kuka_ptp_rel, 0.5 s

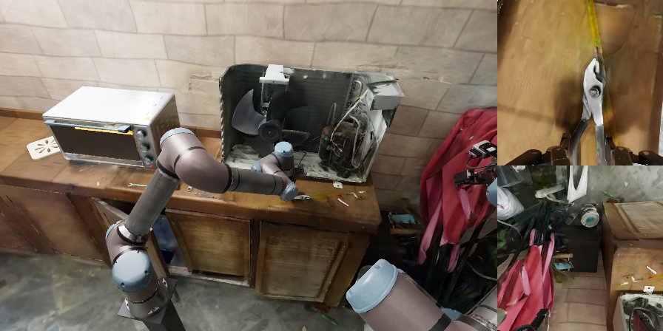R joints 45 -128 111 -95 -70 -42, 371 -535 422, 49 -1 -87, -1 100 -2, 88. L joints 42 -49 85 -135 -95 209, 576 7 13, 4 -16 -99, -97 -23 0, 39. Camera -341 33 1069, 71 14 -69, 19 -98 0

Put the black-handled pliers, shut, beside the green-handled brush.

R: GRIP(87.6)
L: PTP_REL {A1 0.12, A2 -3.87, A3 1.33, A4 2.28, A5 0.61, A6 -3.58}
L: GRIP(0.0)
